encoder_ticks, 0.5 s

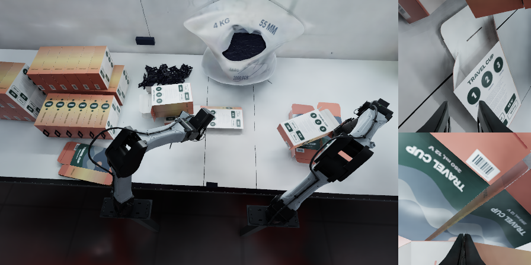R joints -44 117 107 -74 -10 98, 322 -579 137, 20 4 -98, -62 78 -9, 1. L joints -46 110 76 -21 -23 -100, 379 11 96, 64 -12 -76, 65 -43 62, 25. Camera -171 -16 987, 49 3 -87, 5 -100 -1
1546,3377,3268,1209,1935,3159,1,1521,3295,2912,1807,1791,905,25

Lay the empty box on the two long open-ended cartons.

1487,3514,3463,1168,1965,3289,0,1516,3313,2922,1803,1773,896,26
